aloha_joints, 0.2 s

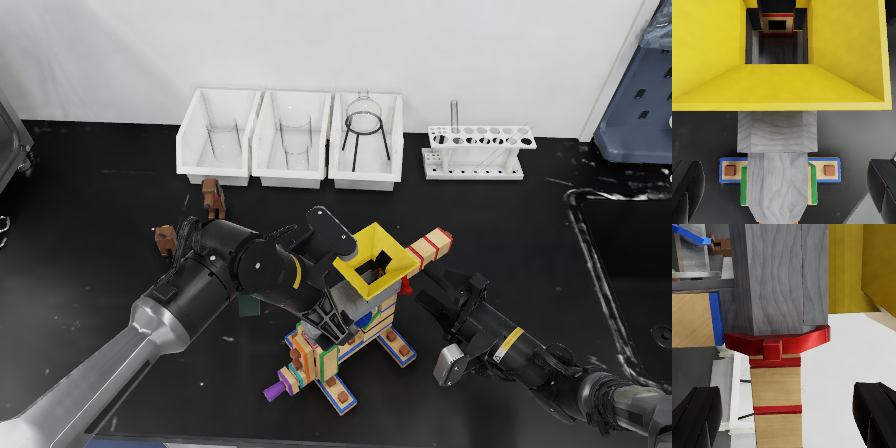R joints 11 108 -40 -39 -66 -70, 398 -93 163, 69 72 -1, 0 2 100, 61. L joints -30 97 -87 -13 60 23, 335 53 210, 31 -38 -87, -77 -64 0, 81. Camera -1 24 766, 65 3 -76, 5 -100 0
[-0.531, 1.692, -1.525, -0.224, 1.054, 0.407, 0.83, 0.185, 1.888, -0.699, -0.687, -1.158, -1.223, 0.63]

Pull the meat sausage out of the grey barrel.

[-0.527, 1.713, -1.507, -0.232, 1.013, 0.420, 0.83, 0.187, 1.879, -0.696, -0.675, -1.160, -1.225, 0.63]
